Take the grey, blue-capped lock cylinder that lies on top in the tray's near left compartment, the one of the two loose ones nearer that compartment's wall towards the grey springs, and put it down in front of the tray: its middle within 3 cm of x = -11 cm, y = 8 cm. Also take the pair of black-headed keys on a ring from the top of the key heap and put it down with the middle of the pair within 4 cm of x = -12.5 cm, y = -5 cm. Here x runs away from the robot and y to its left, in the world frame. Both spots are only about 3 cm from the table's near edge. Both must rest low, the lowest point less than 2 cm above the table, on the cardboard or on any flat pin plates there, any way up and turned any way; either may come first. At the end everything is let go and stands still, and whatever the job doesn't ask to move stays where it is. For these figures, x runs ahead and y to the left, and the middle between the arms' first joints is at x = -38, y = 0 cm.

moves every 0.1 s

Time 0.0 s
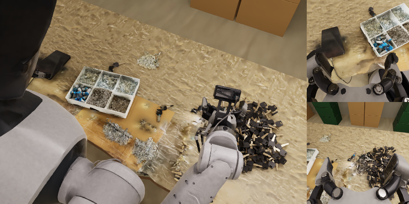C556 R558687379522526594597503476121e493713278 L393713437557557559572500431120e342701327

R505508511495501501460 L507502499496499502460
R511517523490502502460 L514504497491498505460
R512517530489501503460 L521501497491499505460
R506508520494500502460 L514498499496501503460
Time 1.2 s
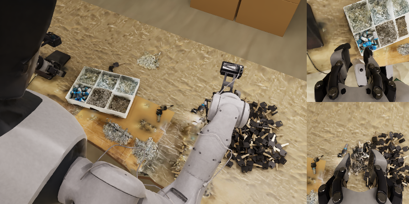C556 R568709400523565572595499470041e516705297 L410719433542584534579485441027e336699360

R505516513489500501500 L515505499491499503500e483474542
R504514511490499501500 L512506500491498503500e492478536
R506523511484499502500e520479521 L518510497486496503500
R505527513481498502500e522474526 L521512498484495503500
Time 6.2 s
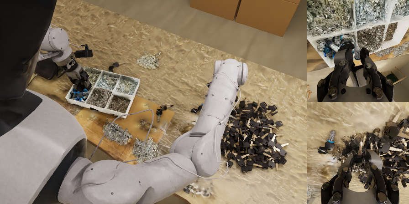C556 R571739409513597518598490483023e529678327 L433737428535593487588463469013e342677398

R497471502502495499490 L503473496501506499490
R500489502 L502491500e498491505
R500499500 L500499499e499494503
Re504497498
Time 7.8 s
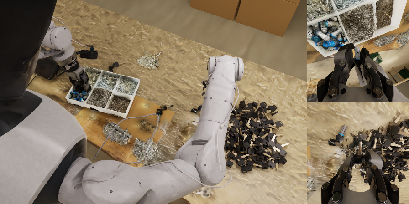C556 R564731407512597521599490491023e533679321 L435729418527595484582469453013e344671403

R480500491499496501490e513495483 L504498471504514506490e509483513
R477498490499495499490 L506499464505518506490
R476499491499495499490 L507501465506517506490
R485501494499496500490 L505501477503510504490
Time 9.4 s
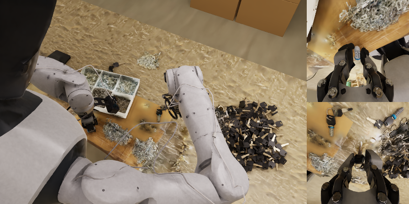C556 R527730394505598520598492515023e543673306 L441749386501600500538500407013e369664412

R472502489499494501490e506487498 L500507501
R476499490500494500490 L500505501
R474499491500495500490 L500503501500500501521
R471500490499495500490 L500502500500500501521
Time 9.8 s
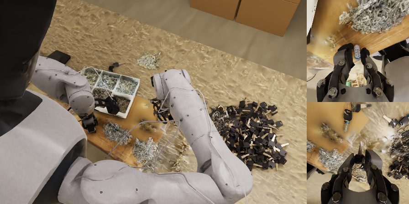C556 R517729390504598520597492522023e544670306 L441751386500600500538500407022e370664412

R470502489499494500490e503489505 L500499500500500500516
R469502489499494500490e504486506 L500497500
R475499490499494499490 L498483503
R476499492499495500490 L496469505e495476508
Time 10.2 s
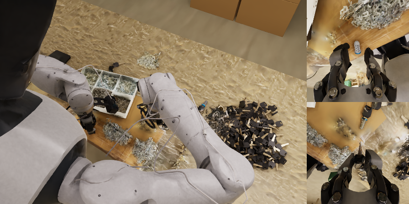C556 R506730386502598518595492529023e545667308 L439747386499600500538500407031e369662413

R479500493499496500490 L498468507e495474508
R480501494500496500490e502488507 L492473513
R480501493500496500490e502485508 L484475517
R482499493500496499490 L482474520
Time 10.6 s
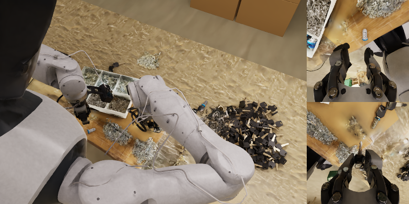C556 R498730383501598518594493533023e545664311 L435736391499600500538500407031e363652415

R487499497500497500490 L490483513
R485501496499496501490 L489485514e485479501
R482501493499496500490e500486511 L483481517e479474499
R477502491499496500490e500483513 L479478525
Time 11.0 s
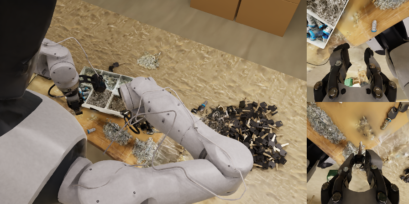C556 R492731381499599517593494537023e545662313 L430729396500600500538500407031e356645415

R487500496500497499490 L486486516
R484500495500496500490 L486486515
R478501492500495500490 L483481518
R475502491499495500490e496489516 L482478522e477479492
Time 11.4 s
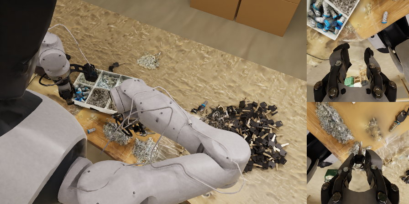C556 R484731378499599517591494542023e543660318 L422722404500600500538500407031e346640412

R471504489499494500490e493488520 L485480519e482479492
R469504490500493499490 L485482518
R476503491499495500490 L490489511
R476507491499495501490 L495494506
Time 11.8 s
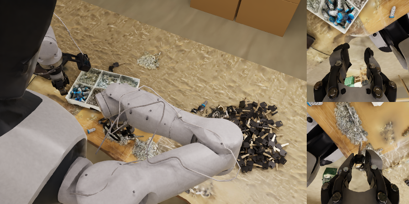C556 R474732375498599516588494548023e540658325 L417716409500600500538500407031e341634410

R471511489499494500490e488496521 L496495504
R473510488499494500490e488493521 L496495504e498487498
R481515492499495499490 L498496504e500486499
R483521494499497500490 L498497505
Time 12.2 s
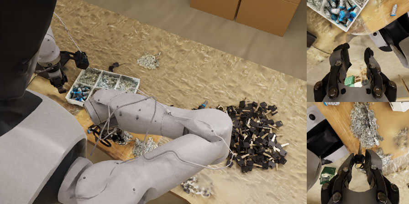C556 R465738372497599515584494553023e536658331 L415714411500600500538500407031e340631409

R483524492499497500490 L499498503
R490514495 L499499502
R495513497 L498499502
R498514499 L498498502e501489499
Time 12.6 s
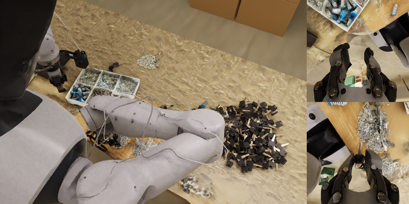C556 R461743371497599515583494555023e533661333 L415714411500600500538500407031e339631409

R498515497e497503502 L498498502e502488499
R498512498e497502502 L499498504
R499508499 L500499502
R499507499 L500499501
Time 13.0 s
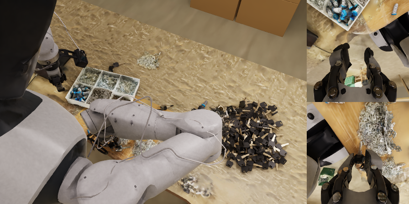C556 R461748371497599515583494555023e532662334 L415713412500600500538500407031e339627408

R498507498 L499499502
R498507498 L499499502e502491499
R498507499 L499499502e502490499
R498508499 L499498503
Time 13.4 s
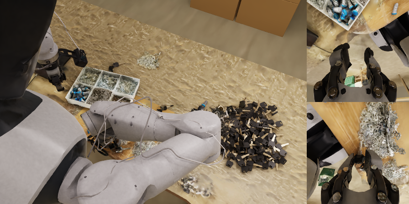C556 R461750371497599515583494555023e532664334 L414713412500600500538500407031e340625408

R499505499 L499499502
R499503498
R499502498
R499501498
R499501498
R499501498
R499501498
hold
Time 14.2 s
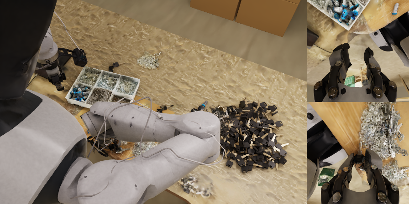C556 R461751370497599515583494555023e532664334 L414713412500600500538500407031e339625408

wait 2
R500500500500500500514
R500500500500500500514
R500500500500500500512
hold
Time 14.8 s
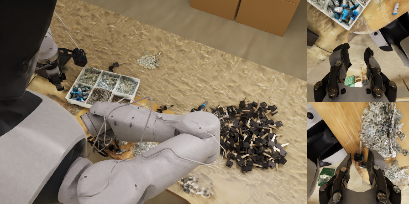C556 R461751370497599515583494555035e532664334 L414713412500600500538500407031e339625408

hold
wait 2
R500492501
R500485501
R500470502
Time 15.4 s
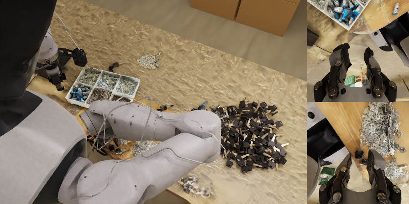C556 R461747370497599514583495555035e532662334 L414713412500600500538500407031e339625408

R501460502
R501452504
R501450504
R500469504
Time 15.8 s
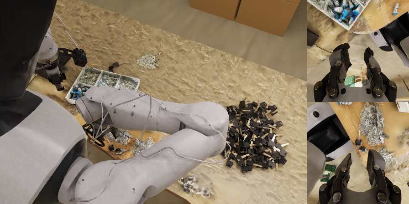C556 R461730370497599514583495555035e534654334 L414713412500600500538500407031e339625408

R500489504
hold
hold
hold
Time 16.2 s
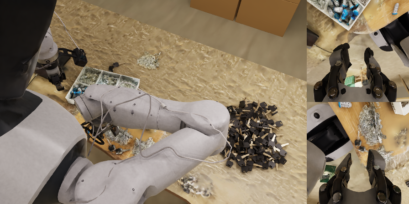C556 R460729370497599515583494555035e534653334 L414713412500600500538500407031e339625408

hold
hold
hold
hold
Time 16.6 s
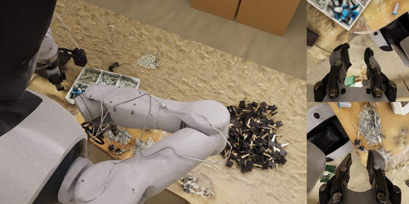C556 R461729370497599515583494555035e534653334 L414713412500600500538500407031e339625408

hold
hold
hold
hold
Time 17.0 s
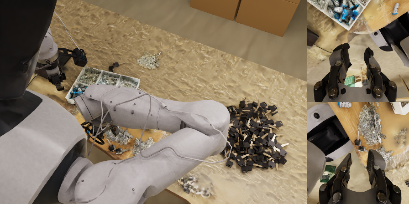C556 R461729370497599515583494555035e534653334 L414713412500600500538500407031e339625408

done
